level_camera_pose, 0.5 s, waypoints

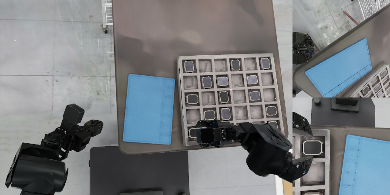R 347 949 -26, -24 97 -3, -8 1 100, 46. L -39 926 12, 51 81 29, 78 -30 -54, 0. Camera 843, 14 98 12, 99 -14 0
R587737244476597497492501600046 L490732253551581529578470446000

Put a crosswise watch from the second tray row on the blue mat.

R600734259478598498492500600044
